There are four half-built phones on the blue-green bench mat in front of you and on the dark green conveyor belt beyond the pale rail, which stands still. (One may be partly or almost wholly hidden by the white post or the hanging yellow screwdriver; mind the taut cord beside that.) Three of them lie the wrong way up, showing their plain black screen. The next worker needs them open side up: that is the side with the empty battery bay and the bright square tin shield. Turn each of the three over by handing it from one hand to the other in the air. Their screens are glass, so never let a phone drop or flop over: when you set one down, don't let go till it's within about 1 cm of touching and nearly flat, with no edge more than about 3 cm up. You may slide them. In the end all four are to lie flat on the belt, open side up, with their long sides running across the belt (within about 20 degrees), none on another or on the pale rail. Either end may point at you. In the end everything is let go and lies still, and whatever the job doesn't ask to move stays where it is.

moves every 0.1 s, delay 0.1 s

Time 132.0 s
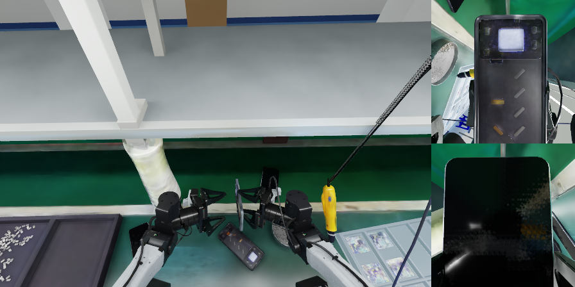C547 R517658330413520545501592461080 L507656324590519538502409541098

L522494504501489500500
L520493502502490499500
L514493502502492499500
L510493502502494498500
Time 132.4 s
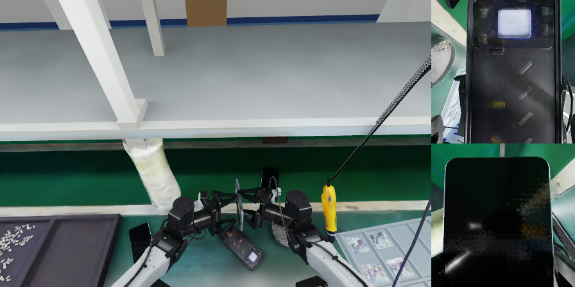C547 R517658330413520545501592461080 L517656321588521542502409541098

L504494503502495498500
L503494502502497498500
L501496502
L500497501
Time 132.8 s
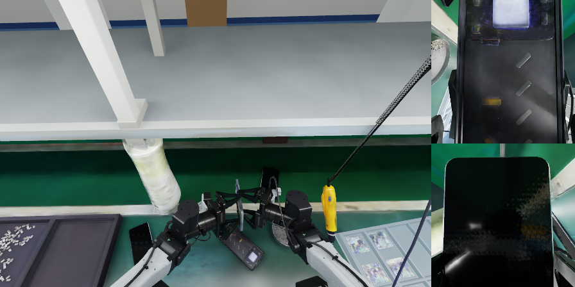C547 R517658330413520545501592461080 L518655321587520544500409541098

L499498501501499500465
L499498501501499500465
L499498501501500500481
L499499501501500500484
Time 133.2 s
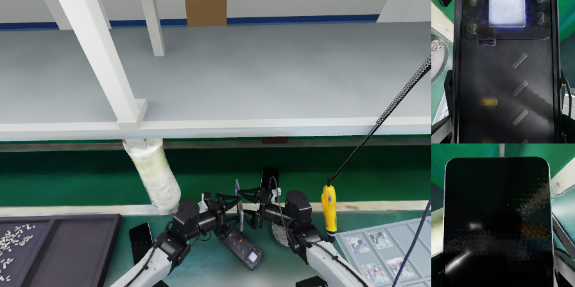C547 R517658330413520545501592460080 L518655321587520545500409541080

L499499500501500500484
L499499500501500500484
R500499500500500500519 L499500500
R500499500500500501519 L499501500
R500500499500499500515
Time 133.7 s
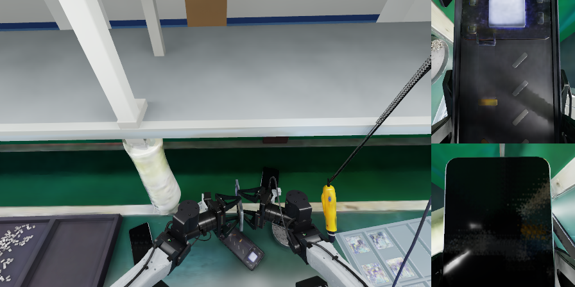C547 R517658330413520545501592461097 L518655321587520545500409541080

R499501498
R503505493497497499500 L501497501
R506508488496496498500 L501496501
R516509483496496497500 L500501500502500502490
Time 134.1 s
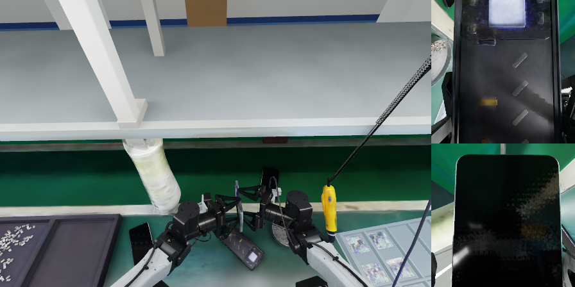C547 R518657329413520544501592461097 L518656321587520545500409541080

R522509478496496497500 L499505500502500504490
R526513489498498489500 L496514511506501517490
R526518500499499482500 L492521522510502529490
R526524515499500472500 L491527535512505539490
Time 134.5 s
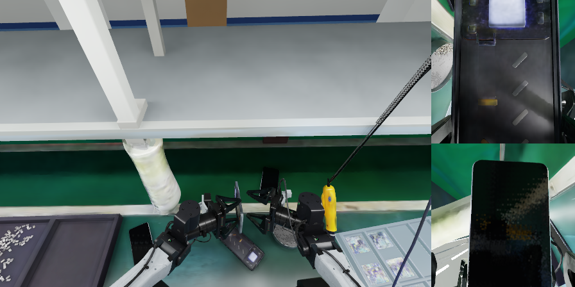C547 R527658328415526547508593463097 L518660322585530543512409539080

R529526524501501466500 L489528543514506545490
R530531530501499459500 L488535548513508548490
R531535533501497455500 L485542551512509550490
R533536538500496452500 L483547554510509551490
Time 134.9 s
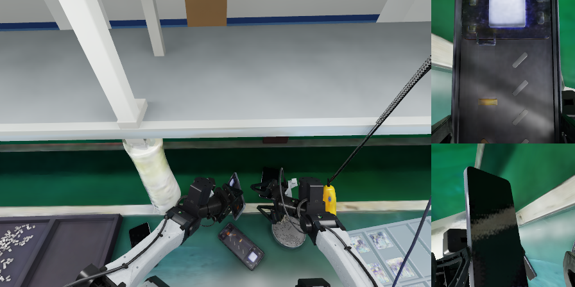C547 R534662337426547549534588466097 L517667336571554544547416528080

R535536540500496450500 L482548555510509551490
R537536543499496450500 L483546554509510551490
R537535544498495450500 L484545553509511550490
R538534545498496451500 L484543551509510549490
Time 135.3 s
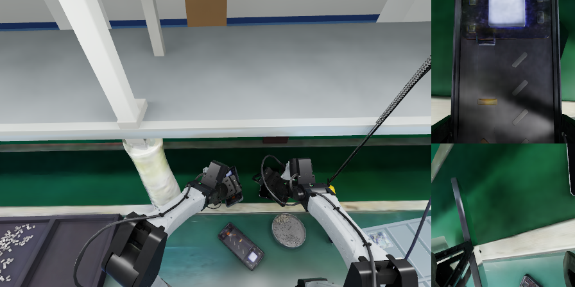C547 R544672355457576550574561471097 L514684357538581545586451515080

R537533544498497452500 L485543547508510548490
R534533541498497455500 L489542539507508542490
R533533540498498458500 L492541534506506536490
R529535535499499465500 L494534520504504523490
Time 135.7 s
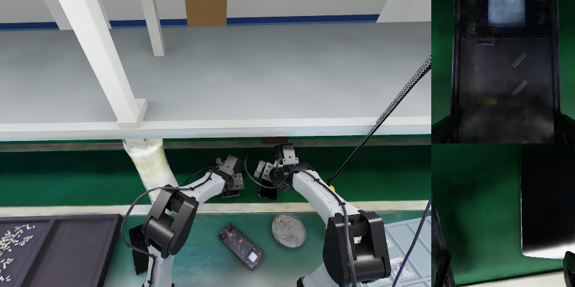C547 R552681370490587549593525474097 L513699371510587548599487504080

R524536532500500470500 L497527510502501512490
R519538522500502480500 L496517504501500506490
R515540515500503488500 L497513503501499503490
R516536504499504493500 L496513500500499504490
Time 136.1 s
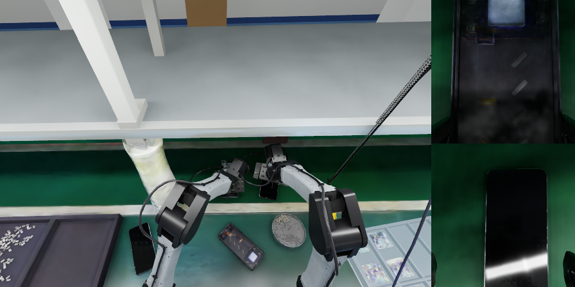C547 R558693378509587549597505474097 L513705373504587550600495501080

R517537495496504495500 L495515497498499504490
R514529492495503496500 L494515496498499505490
R511520495495503496500 L494513495498499504490
R508513496496502497500 L494511496498499504490
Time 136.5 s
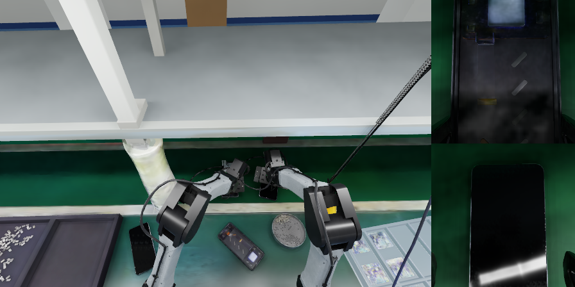C547 R560699378511587549596502473097 L513706374504587550600495501080

R506512496496502497500 L495510496498499504490
R505512496496502497500 L495509497498499504490
R506512495496502497500 L495509497498499504490
R505511495496501498500 L496508497498499504490
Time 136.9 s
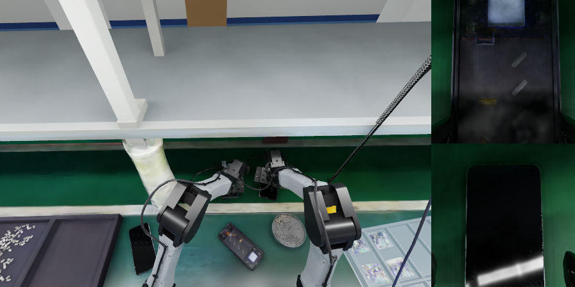C547 R561700378513587548596501472097 L513707373503587549600496502080

R503506496 L497505497499499503490
R502503497 L497504497
R501502497 L497504497
R501502497 L497504497
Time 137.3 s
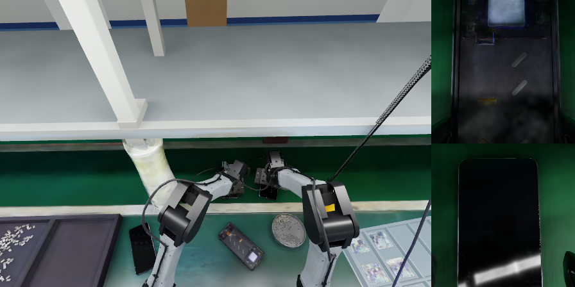C547 R562702377514587546596499472097 L513708373501587550600498502080

R501501498 L498504497
R500501499 L498504498
L498503498
L498503498
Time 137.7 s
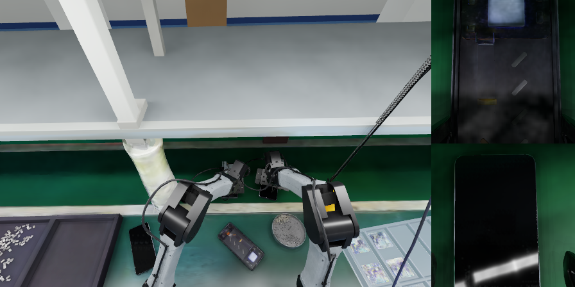C547 R562702376515588545596499472097 L513708373501587550600498502080

L498503498
L499503498
L499503498
L499503498
L499503498
L499503498
L499503498
L499503498
R496503502501499500500 L499504498499501500519
R493507503502498500500 L499504498499501501519
R491512503502497501500 L499503497498501501515
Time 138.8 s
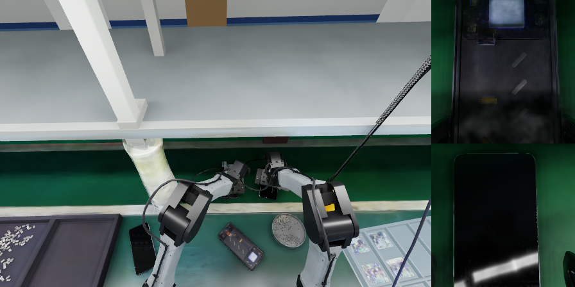C547 R562703377515588545596499472097 L513708373500587550600499502096

R489516501503497501500 L500502496
R490518499502498501500 L501489496498501499500
R490518498 L501476496499500499500
R493516499501499501500 L503465494498500497500
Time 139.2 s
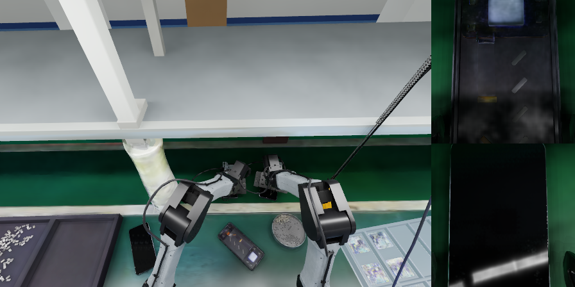C547 R561708376514588545596498473097 L512708372499587549600501502097

R495515498500499500500 L505455493499500494500
R495498501502499501466 L506445488496497483500
R495484501502499501466 L508435485495494472500
R495485499501499501482 L515425485495491461500
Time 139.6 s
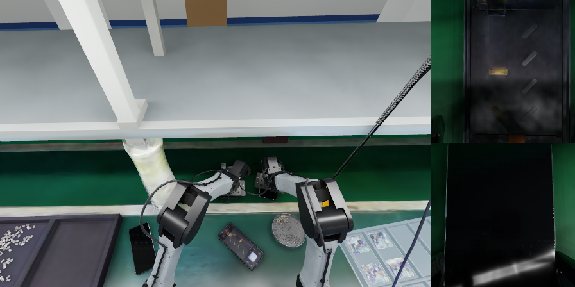C547 R561709377514587547596499473080 L511704366502592538600496505097

R495485499501499501485 L517424484495490455500
R495482498500499501485 L520428479493490452500
R495478496499499501485 L522431476492491449500
R494467494499499502490 L522433474491492448500
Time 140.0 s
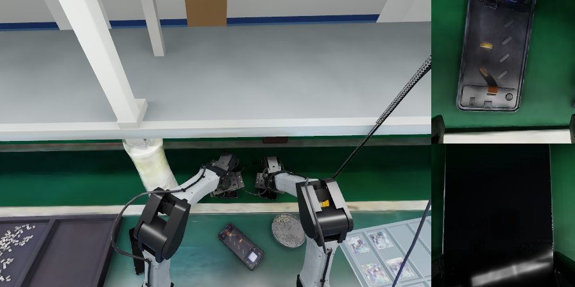C547 R561709376514588545596498473080 L512689359531590532590461521097

R492458494500500504490 L521430475492492447500
R485445491502503514490 L520428477493492447500
R480435489504506525490 L519426477494493447500
R472436478503509534490 L516426478493494448500
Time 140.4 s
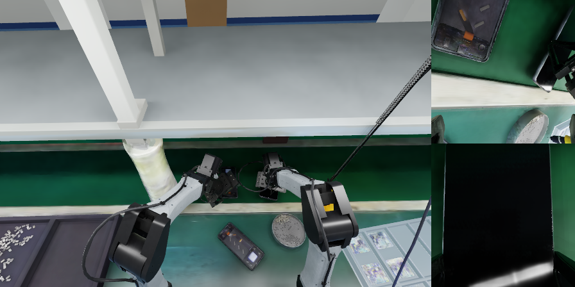C547 R559702373510590541596501473080 L514681350559577526566436539097

R466442468501509540490 L512425478493495448500
R463445463498510545490 L509428480494496452500
R459450458496509548490 L506431480495498455500
R457450457495509550490 L504439484498499462500
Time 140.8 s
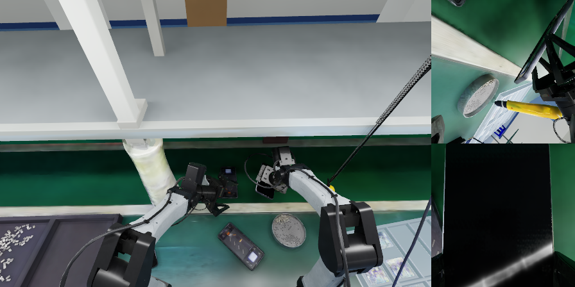C547 R550684364479588543585538463080 L514671341584548524525425561097

R456449457495508551490 L501446486500500469500
R456447458495507551490 L501455492505502479500
R457445459495506552490 L501461496510503487500
R459445460495505551490 L502464499512503491500
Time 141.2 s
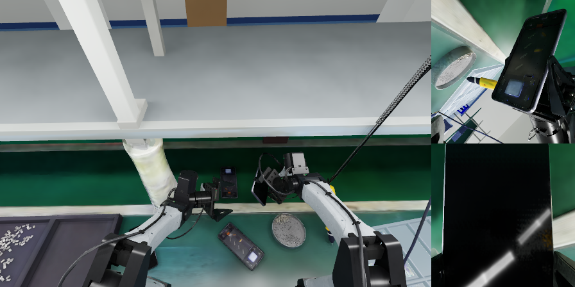C547 R540672350446574541555567451080 L514667338591534524508428569097

R461444462496503551490 L501467499513503493500
R466446466496501547490 L500469498512503494500
R470448468497499544490 L500469498512503494500
R478459473498498535490 L500469498512503494500
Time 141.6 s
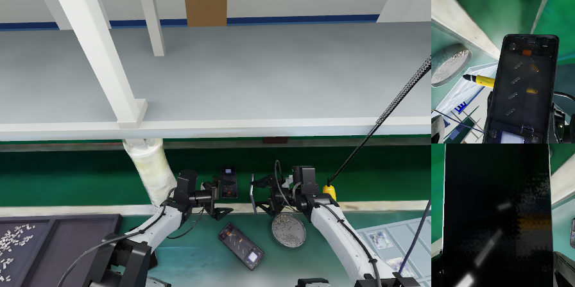C547 R532664340425552540523578442080 L514667338591533525508428569097

R483468476500497527490 L500470498512503494500
R489474485502497518490 L500473498511503495500
R493477492504497512490 L501481499508502497500
R495479496506497508490 L501491499505501498500
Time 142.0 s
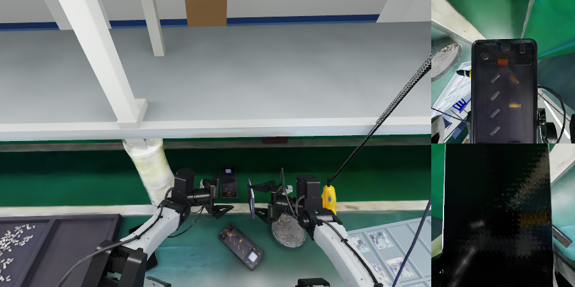C547 R528659334416537539504577437080 L514661338593527525506423563097

R496482496506497505490 L501497501
R497484496506497504490
R497485495506497504490
R497487496506497503490 L500502500
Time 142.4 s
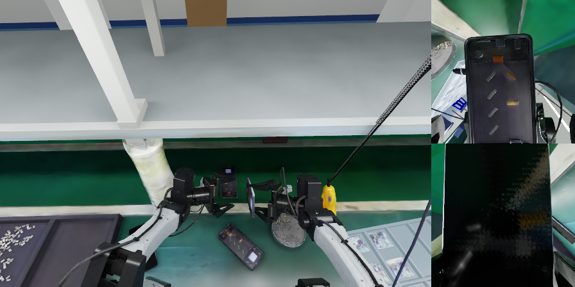C547 R528657334414533539502578438080 L514659338593525525505420560097

R498492497504498502490 L500502500
R499497499 L500503500
L500502500
hold
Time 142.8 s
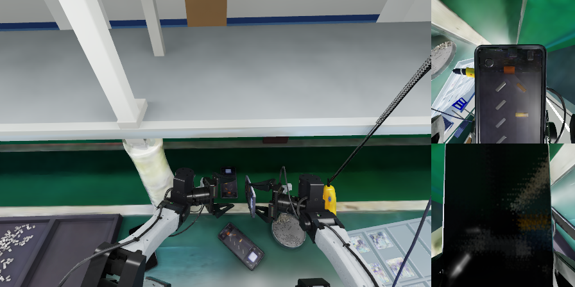C547 R527654333413529539501581441080 L514659338593525525505420560097

hold
hold
L506502505499495503500
L512504510500490504500
L519503511500487505500
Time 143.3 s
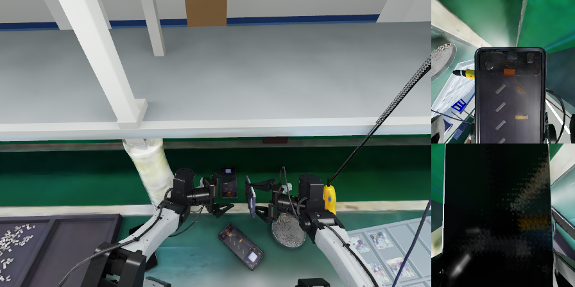C547 R527654333412529538501581441080 L515659338593526527505421561097

L525500511502486504500
L524498508502486503500
L521496507502487502500
L515497506502490501500
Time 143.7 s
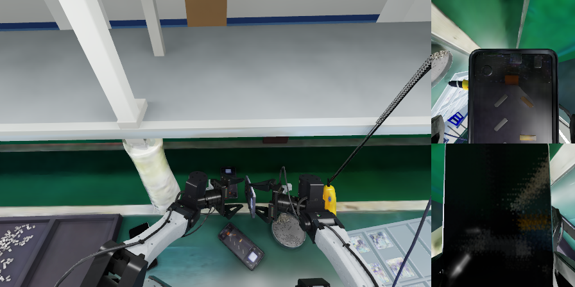C547 R527654333412529538501581441080 L523660338589530535503420561097

L511496504502492501500
L507496504501495500500
L506497502501497500500
L503496502
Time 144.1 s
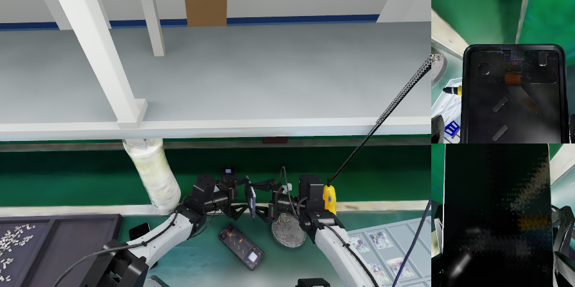C547 R527654333412529538501581441080 L527660338586531540501420560097

L503496502
L501496503501499499466
L499496504501499499466
L499497502500500499481
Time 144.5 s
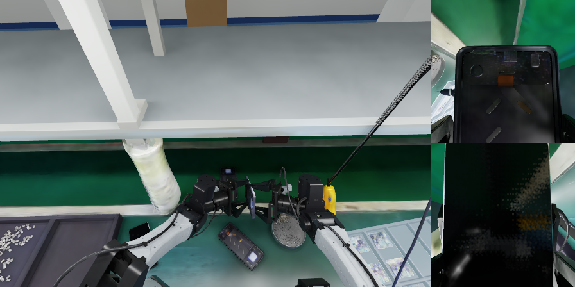C547 R527654332412530538501580440080 L527660339586531541500420560081

R501498502 L500498500500501500485
R501499502 L501498500500501500485
R501498502 L501498500500501500485
R501498502 L501498500
R501498502 L501498500
R501498502 L501498500
R501498502 L501498500
R501499502 L501498500
R500499502 L501498500
R500499502 L501498500
R500498501 L501498500
R500498501 L501498500
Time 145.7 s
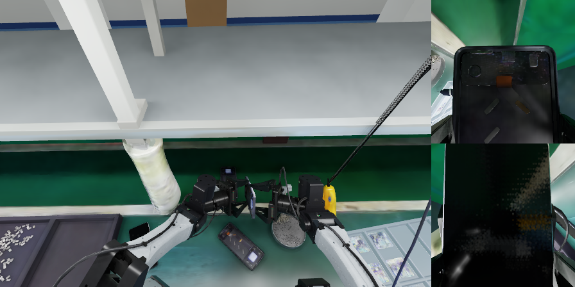C547 R527654332412530538501580440080 L527660339586531541500420560080

L501498500
hold
hold
hold
R500500500501500500519 L501500498
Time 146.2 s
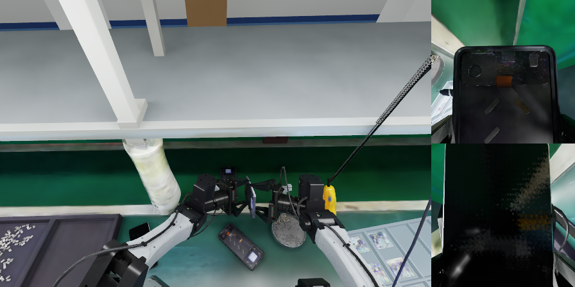C547 R527654333412529538501580440080 L527659339586531541500420560080

R500500500501500500519 L501500498
R500500498500499500515
R498502495497498501500 L500497502
R501500490496497501500 L500497503502498499490
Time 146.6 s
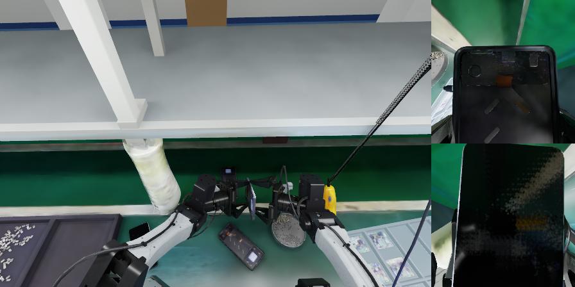C547 R528654334413530540502583444097 L527660338587532539502421561080

R504497485496495501500 L500497503502498499490
R513494480497495501500 L499501502503499501490
R519494474497494501500 L498505501503499503490
R517501474503493494500 L489516509506501513490
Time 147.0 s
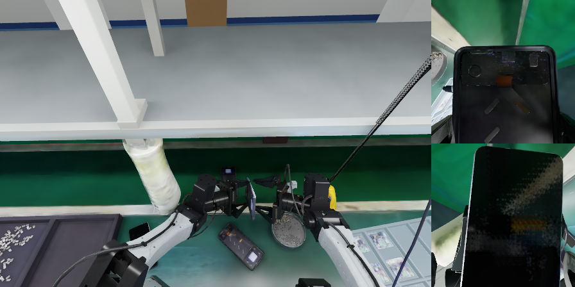C547 R532652333414530542504585447097 L527660338587531539502421561080

R510508474508490487500 L480527518509503524490
R498513472514484480500 L470534527512506533490
R491516472518481476500 L463537531514508539490
R488519474520479472500 L457540531515511544490
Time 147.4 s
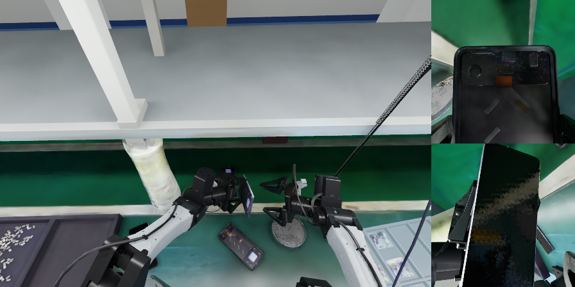C547 R537652330417538542521590461097 L523664345580543540519417552080

R486522475521478470500 L453543531515513547490
R486527476520478469500 L449545535515514549490
R488533476519478468500 L445546538514514549490
R488534479519479468500 L444546539513514550490
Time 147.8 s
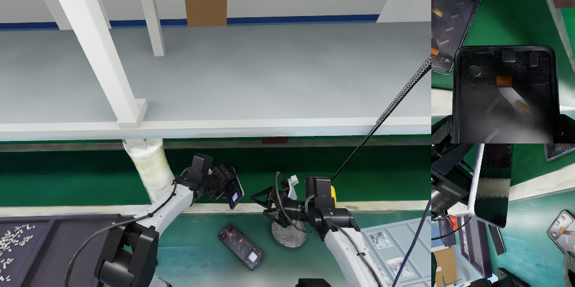C547 R532657324424554536557582499097 L509674360559568544560427532080

R489535483520480468500 L443543540512515550490
R489538483519480468500 L445540540511515549490
R490539485520481468500 L446538541511514549490
R491539487520481468500 L451538539510513546490
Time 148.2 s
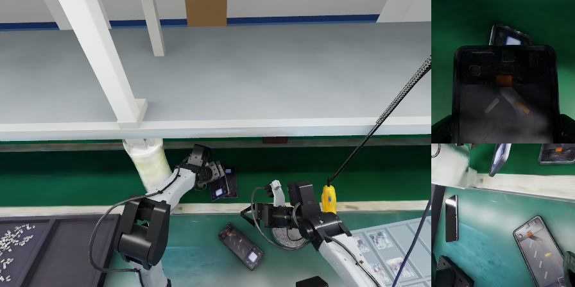C547 R526664319435568534576556534097 L495685375532582548589457514080

R493540488521481468500 L455538537509512544490
R494542489520482469500 L463538530507509537490
R495544489519482469500 L470537526506507530490
R495547488515484473500 L479532516504504519490
